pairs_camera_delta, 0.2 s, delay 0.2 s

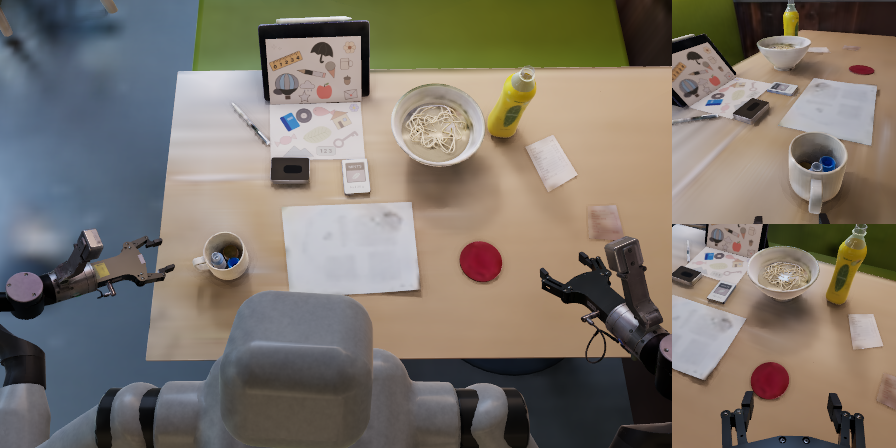R 396 76 1049, -31 -49 81, 93 -35 15, 71. L -353 65 1224, 78 -25 58, 49 82 -31, 55. Camera 1262, 1 -36 -93

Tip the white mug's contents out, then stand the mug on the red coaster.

L: position x=+12 y=+22 z=-1 rotation rx=+3.1 ry=+6.8 rz=-0.5
